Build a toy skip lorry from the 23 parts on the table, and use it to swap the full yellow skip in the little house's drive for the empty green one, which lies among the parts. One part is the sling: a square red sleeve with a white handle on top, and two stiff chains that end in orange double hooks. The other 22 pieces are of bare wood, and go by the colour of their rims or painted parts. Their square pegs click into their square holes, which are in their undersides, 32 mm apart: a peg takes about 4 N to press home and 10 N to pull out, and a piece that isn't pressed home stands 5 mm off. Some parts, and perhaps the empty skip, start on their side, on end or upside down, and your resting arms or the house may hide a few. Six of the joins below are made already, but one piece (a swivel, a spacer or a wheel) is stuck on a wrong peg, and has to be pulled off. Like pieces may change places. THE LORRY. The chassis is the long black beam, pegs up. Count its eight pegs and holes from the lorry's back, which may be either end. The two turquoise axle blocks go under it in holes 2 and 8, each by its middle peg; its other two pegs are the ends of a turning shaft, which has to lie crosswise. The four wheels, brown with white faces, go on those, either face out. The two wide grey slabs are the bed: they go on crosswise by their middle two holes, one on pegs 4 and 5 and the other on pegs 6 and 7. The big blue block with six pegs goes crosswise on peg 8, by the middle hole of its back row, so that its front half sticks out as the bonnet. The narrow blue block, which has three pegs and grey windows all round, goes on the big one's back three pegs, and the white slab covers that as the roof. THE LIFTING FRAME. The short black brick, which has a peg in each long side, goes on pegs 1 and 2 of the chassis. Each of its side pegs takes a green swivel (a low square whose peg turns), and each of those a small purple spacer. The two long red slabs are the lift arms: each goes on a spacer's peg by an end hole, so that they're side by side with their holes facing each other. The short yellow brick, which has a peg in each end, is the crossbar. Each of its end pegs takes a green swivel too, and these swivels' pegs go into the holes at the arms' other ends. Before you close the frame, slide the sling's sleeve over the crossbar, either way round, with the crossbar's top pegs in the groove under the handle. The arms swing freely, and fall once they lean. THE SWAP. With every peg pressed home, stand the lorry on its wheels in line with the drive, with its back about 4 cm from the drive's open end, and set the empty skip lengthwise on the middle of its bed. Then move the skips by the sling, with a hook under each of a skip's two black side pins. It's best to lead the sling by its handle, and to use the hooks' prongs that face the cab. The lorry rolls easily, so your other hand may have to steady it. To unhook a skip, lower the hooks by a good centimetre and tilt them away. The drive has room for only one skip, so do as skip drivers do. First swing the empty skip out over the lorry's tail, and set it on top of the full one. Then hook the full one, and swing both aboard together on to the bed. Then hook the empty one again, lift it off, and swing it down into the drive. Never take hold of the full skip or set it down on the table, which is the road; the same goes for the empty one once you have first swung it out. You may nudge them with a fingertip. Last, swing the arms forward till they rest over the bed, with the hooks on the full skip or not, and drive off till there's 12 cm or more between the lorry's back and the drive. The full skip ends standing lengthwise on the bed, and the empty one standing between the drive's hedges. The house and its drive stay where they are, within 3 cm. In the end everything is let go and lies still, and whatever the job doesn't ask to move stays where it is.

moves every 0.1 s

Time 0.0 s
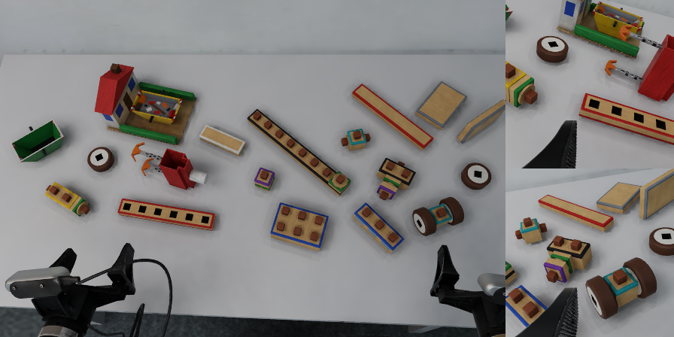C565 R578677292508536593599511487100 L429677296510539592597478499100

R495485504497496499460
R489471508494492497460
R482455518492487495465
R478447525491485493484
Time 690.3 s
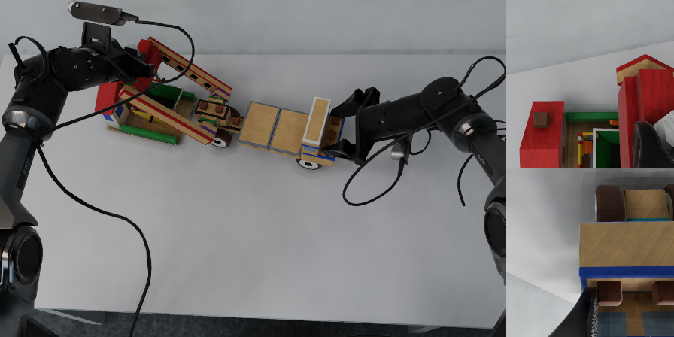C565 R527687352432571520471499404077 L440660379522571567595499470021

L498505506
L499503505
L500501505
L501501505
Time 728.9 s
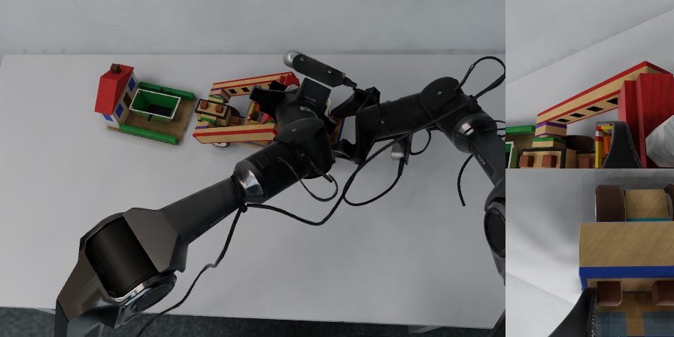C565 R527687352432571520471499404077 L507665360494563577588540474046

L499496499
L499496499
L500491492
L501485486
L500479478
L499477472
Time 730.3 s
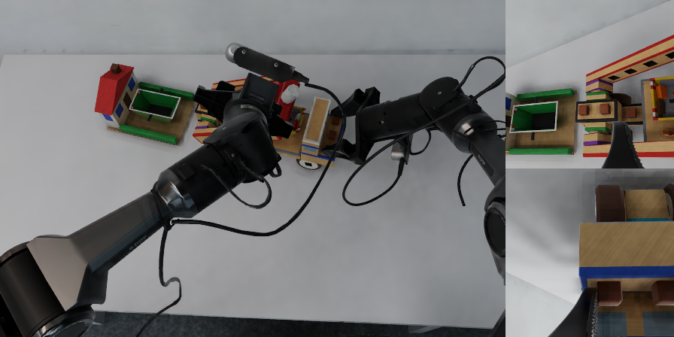C565 R527687352432571520471499404077 L487650349494568573590535474046

L470497488496500497500
L467499485495501497500
L462499482495500497500
L471499486496500497500
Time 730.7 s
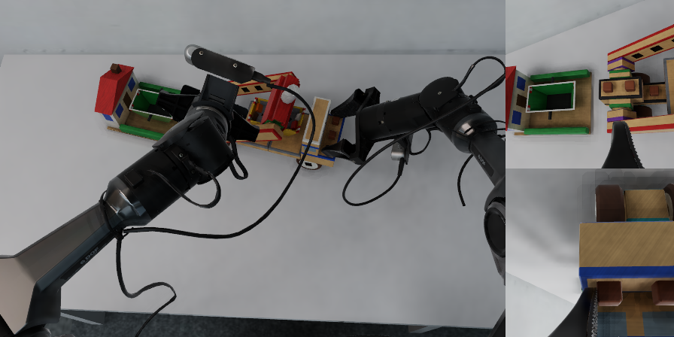C565 R527687352432571520471499404077 L476648345496572570591531474046

L473501484497500497500
L471502480497500496500
L466502477496500496500
L473502482497500497500
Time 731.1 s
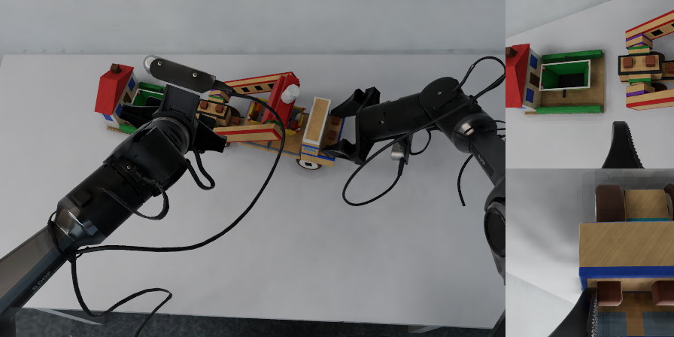C565 R527687352432571520471499404077 L465647340497574568593527474046

L475504480497501496500
L474506476498501496500
L470507472498500495500
L477506478498500496500
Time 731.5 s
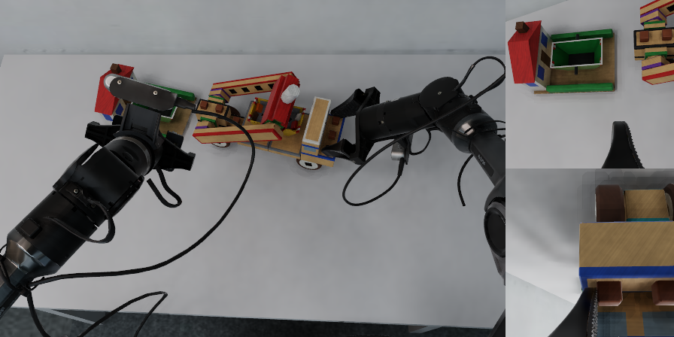C565 R527687352432571520471499404077 L455648332500575566594523474046

L479508476498500495500
L479510473499501495500
L476512468499500494500
L482510476499500495500
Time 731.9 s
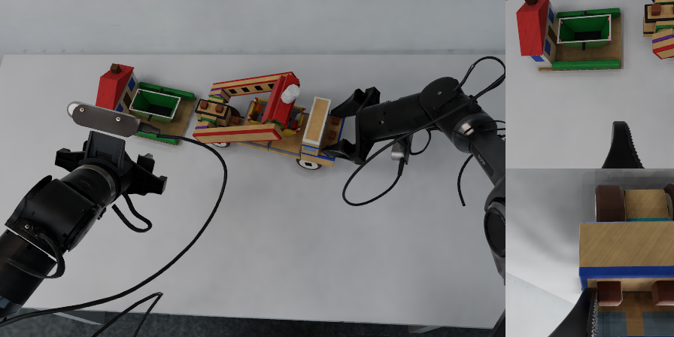C565 R527687352432571520471499404077 L446650324503575566595517475046

L484513475500500495500
L484516472501500495500
L482519467501500494500
L487515474501500495500
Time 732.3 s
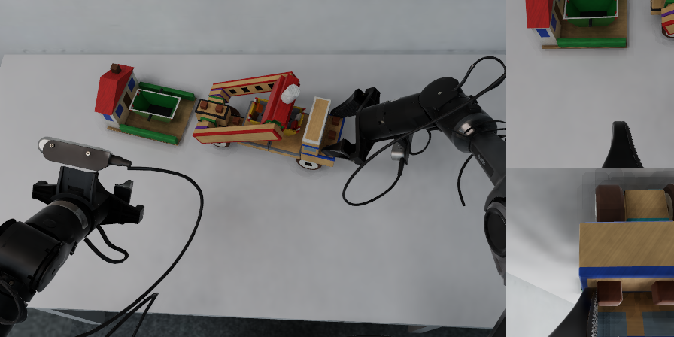C565 R527687352432571520471499404077 L439654315506574567596513477046

L490517474502500495500
L490521472503499494500
L489524470503499494500
L492521476502499495500
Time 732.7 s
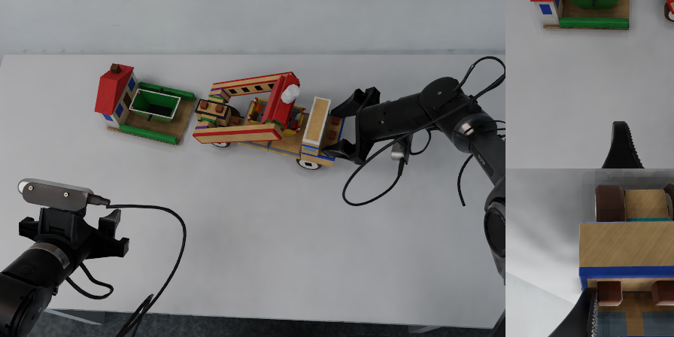C565 R527687352432571520471499404077 L434659305509571570597509479046

L496519481503500496500
L498519485503499496500
L499519487503499496500
L499516489502499496500
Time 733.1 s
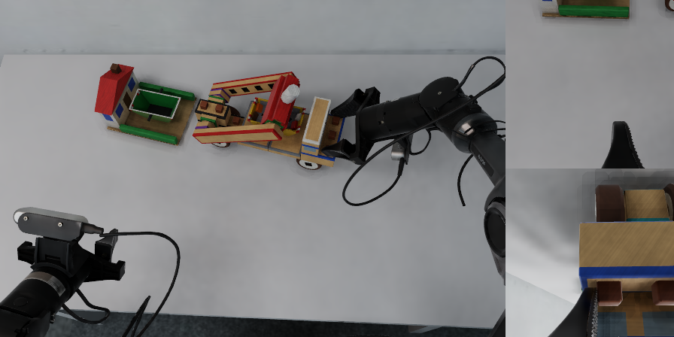C565 R527687352432571520471499404077 L432665300510568572598506480046

L499513491502499496500
L500511492502499497500
L501510494
L501510495501500498500
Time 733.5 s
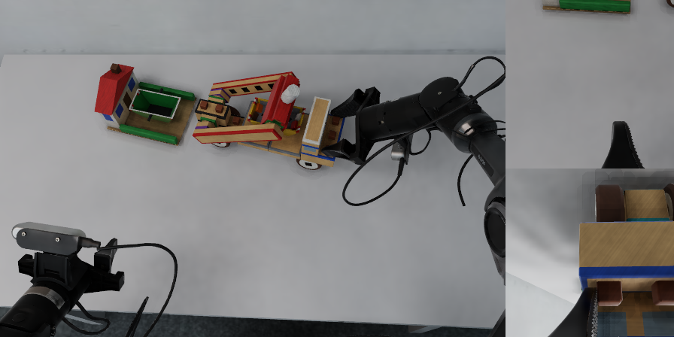C565 R527687352432571520471499404077 L431668297511566574598505481046

L501509495501499497500
L501509495501499497500
L501508496
L501506498
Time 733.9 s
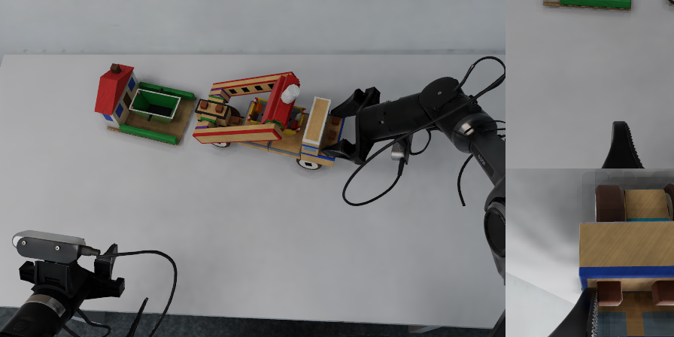C565 R527687352432571520471499404077 L431670296511565575598504482046

L502504499
L502503500
L502503500
L502503500
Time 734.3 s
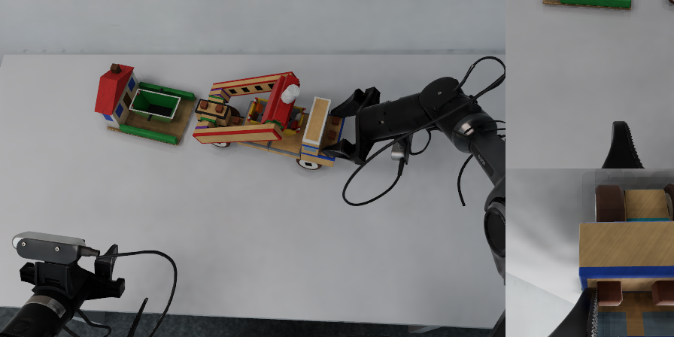C565 R527687352432571520471499404077 L431670296511565575598503482046

L502502500
hold
hold
hold
